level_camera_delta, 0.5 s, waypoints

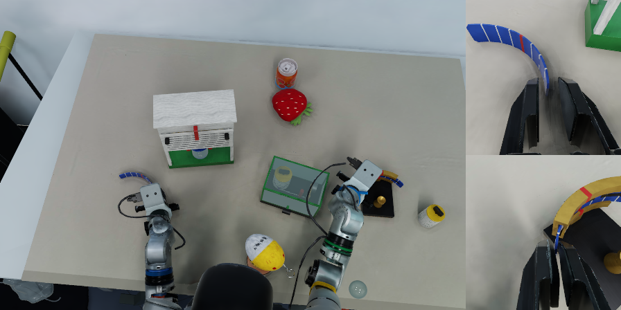R 346 1002 411, 50 62 60, 77 0 -64, 9. L -205 1041 395, -24 50 83, 96 -1 29, 17. Camera 1058, 1 90 44, 100 -1 0

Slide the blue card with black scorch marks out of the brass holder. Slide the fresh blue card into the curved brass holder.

R502498500499501500491 L500500500499500501484
